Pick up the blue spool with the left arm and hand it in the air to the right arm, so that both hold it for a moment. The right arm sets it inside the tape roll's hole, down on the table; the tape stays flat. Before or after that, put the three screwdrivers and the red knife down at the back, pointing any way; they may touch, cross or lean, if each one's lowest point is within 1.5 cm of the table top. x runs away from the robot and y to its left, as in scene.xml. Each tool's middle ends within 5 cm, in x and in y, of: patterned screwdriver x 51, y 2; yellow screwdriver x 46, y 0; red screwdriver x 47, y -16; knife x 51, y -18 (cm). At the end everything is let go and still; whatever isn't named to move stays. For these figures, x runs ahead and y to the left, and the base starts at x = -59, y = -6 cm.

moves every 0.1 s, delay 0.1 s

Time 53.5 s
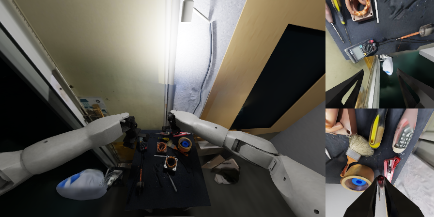C540 R528674370519598501490500600017e598608297 L453650336499600501479501402080e373586264 E500540

R496500499e501495503
R498498500
R498496503
R498496503
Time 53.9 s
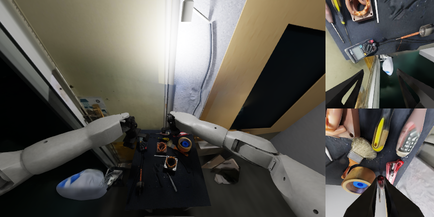C540 R527675369518598500489502599017e598607297 L453650336499600501480501402080e373586264 E500540

R499497502
R499497501
R499498500
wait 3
R498506500
R496512499
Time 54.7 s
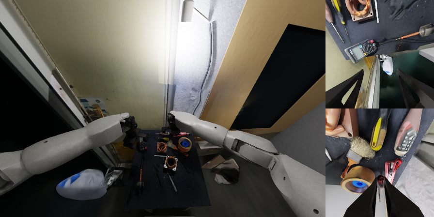C540 R527675370518598501490500599017e597608297 L453650336499600501480501402080e373586264 E500540

R495523498
R495532495
R497530494
R498524494
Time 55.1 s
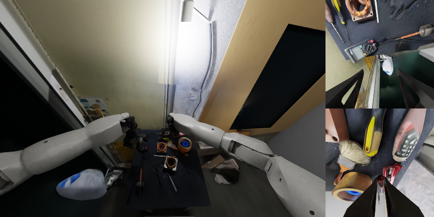C540 R526684370518598502490500600017e594611296 L453650336499600501480501402080e373586264 E500540

R499516497
R499511499
R499507498
R499507498
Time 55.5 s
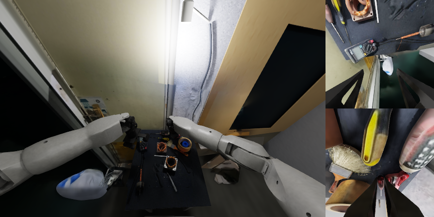C540 R526687371518598502490500600016e592613295 L453650336499600501480501402080e373586264 E500540

R499506497500499500514
R499505497500499500511
R500505496499499500509
R500504495
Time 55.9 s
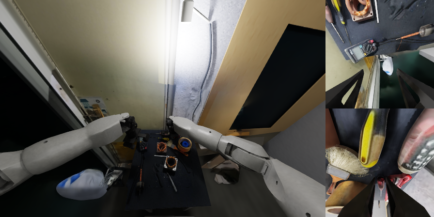C540 R526689371517598503490499599026e592614295 L453650336499600501480501402080e373586264 E500540

R500502497
R500501498
R500492498
R500483498
R500464499
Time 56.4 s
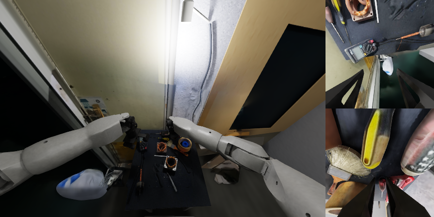C540 R525688368518598500489502599026e593612296 L453650336499600501480501402080e373586264 E500540

R502448504
R513435502502500500514
R522432497503500500514
R542450483502501500522e557464497
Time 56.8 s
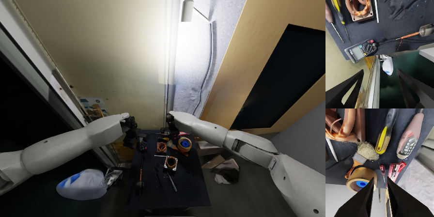C540 R526666366517599500488502599039e602605297 L453650336499600501480501402080e373586264 E500540

R556467474502501499514e566468485
R568479464500501499515e572472474
R573480459500501499508e575474466
R572477456500501500518e574472461
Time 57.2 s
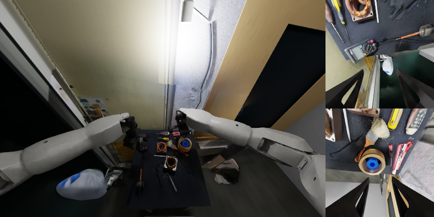C540 R544659356517598501488501599059e621595292 L453650336499600501480501402080e373586264 E500540

R573474456501501500514e573470455
R567476461501501500515e564471457
R561479464501501499508e556472459
R547484472e542476468
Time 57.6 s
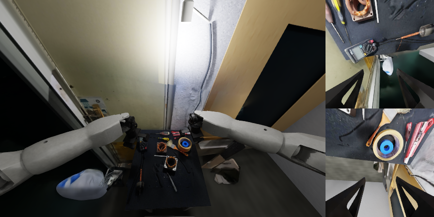C540 R561653344517599501488501599079e638589282 L453650336499600501480501402080e373586264 E500540

R532488482e528481478
R517491493
R505494499
R501496499
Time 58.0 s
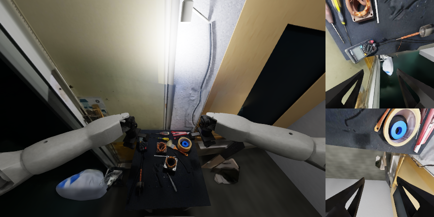C541 R565648335518598501488501599079e643581272 L449647330499600501481501402080e369584257 E500540

R501497500
R501498501
R501498501
R501498501
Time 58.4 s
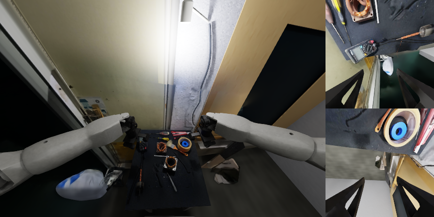C541 R565648335518598502488501599079e643581272 L449647330499600501481501402080e369584257 E500540

R501497501
R501498501
R501498501
hold
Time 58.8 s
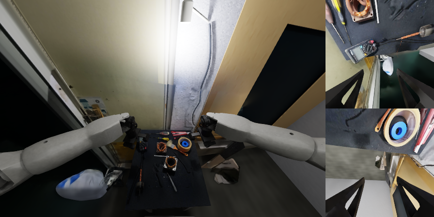C541 R565648335518598502488501599079e643581272 L449647330499600501481501402080e369584257 E500540

hold
hold
hold
hold
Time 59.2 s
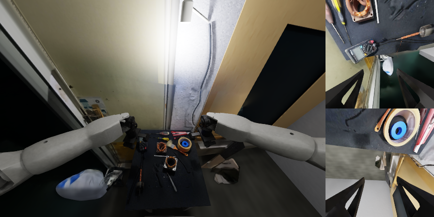C541 R565648335518598502488500599079e643581272 L449647330499600501481501402080e369584257 E500540

hold
hold
hold
hold
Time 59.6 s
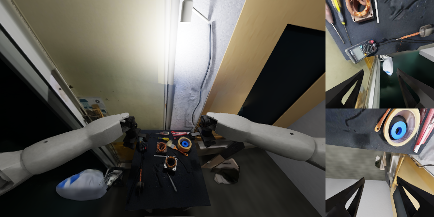C541 R565648335518598502488500599079e643581272 L449647330499600501481501402080e369584257 E500540

done
